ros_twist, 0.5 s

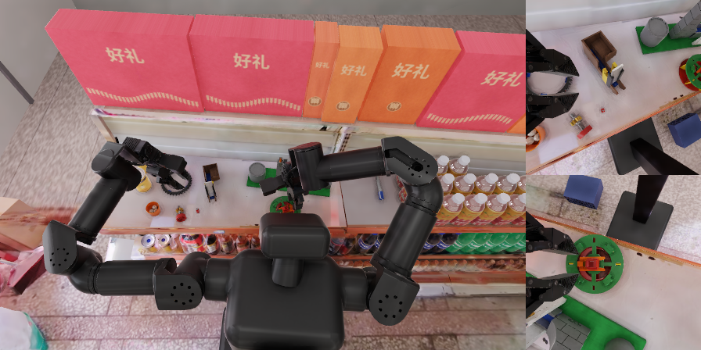R 349 -40 71, 1 -3 -100, 92 39 0, 32. L 377 377 120, 11 -30 -95, -94 28 -20, 28. Camera -167 46 1088, 53 3 -85, 8 -100 1

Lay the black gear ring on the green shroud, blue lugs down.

right_twist: {linear: {x: 0.000, y: 0.000, z: 0.000}, angular: {x: 0.00, y: 0.00, z: 0.00}}
right_gripper: {position: 0.033}
left_twist: {linear: {x: 0.014, y: 0.165, z: -0.162}, angular: {x: 0.63, y: 0.23, z: 0.01}}
left_gripper: {position: 0.027}
